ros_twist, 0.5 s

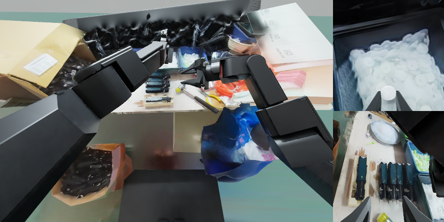R 585 -43 156, 22 87 -43, 90 -2 43, 36. L 809 38 67, 63 -8 -77, -14 -99 0, 16. Base. Camera 219 24 528, 50 0 -87, 0 -100 0

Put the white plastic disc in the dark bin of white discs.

right_twist: {linear: {x: 0.000, y: 0.000, z: 0.000}, angular: {x: 0.00, y: 0.00, z: 0.00}}
right_gripper: {position: 0.036}
left_twist: {linear: {x: -0.002, y: 0.004, z: -0.019}, angular: {x: 0.00, y: 0.00, z: 0.04}}
left_gripper: {position: 0.013}
cmd_vel: {linear: {x: 0.000, y: 0.000}, angular: {z: 0.000}}
